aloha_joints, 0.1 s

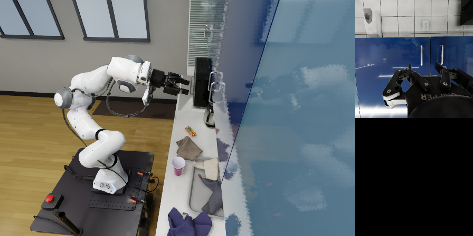R joints -37 -67 31 -138 58 147 -32, 446 83 702, 96 -1 -26, 1 100 -1, 75. Camera 454 -594 1111, -6 75 -65, 100 8 0
[-0.652, -1.171, 0.534, -2.405, 1.006, 2.560, -0.562, 0.86]

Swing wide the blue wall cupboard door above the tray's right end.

[-0.718, -1.048, 0.618, -2.321, 1.017, 2.583, -0.551, 0.42]
